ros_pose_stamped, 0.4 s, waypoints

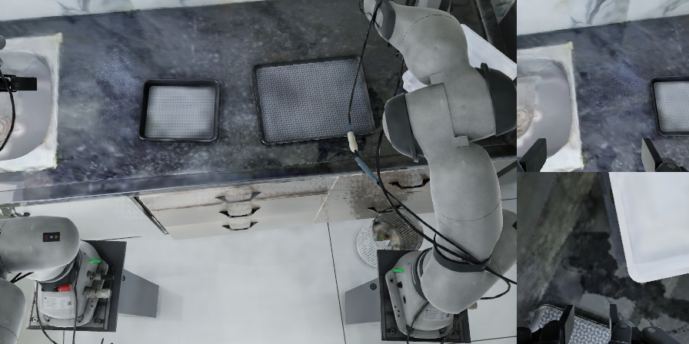R 641 -410 144, -4 -4 -100, -85 -53 6, 37. L 349 518 406, 49 -1 -87, -2 -100 0, 89. Camera -148 -22 1326, 32 0 -95, 3 -100 1
right_pose: {position: {x: 0.6406, y: -0.4101, z: 0.1443}, orientation: {x: 0.874, y: -0.485, z: -0.009, w: 0.028}}
right_gripper: {position: 0.0370}
left_pose: {position: {x: 0.3492, y: 0.5176, z: 0.4058}, orientation: {x: 0.968, y: -0.011, z: 0.251, w: 0.003}}
left_gripper: {position: 0.0886}

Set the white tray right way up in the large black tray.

right_pose: {position: {x: 0.7364, y: -0.5517, z: 0.1720}, orientation: {x: 0.916, y: -0.382, z: -0.049, w: 0.113}}
right_gripper: {position: 0.0371}
left_gripper: {position: 0.0888}
